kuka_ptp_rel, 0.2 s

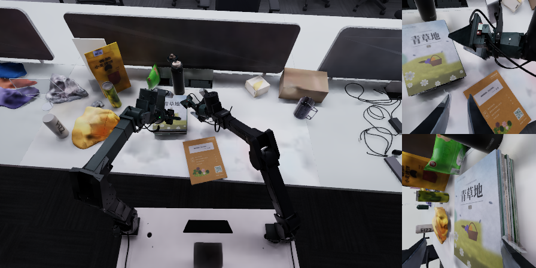R joints 32 140 114 -4 -21 60, 534 110 120, 49 74 -46, 2 -54 -84, 87. L joints -17 87 80 -39 9 -4, 401 167 232, 61 -35 -71, -31 -93 19, 22. Camera -166 26 978, 54 1 -84, 3 -100 1

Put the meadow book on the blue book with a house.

R: PTP_REL {A1 0.05, A2 -0.21, A3 -0.35, A4 0.07, A5 0.22, A6 -0.02}
L: GRIP(21.7)
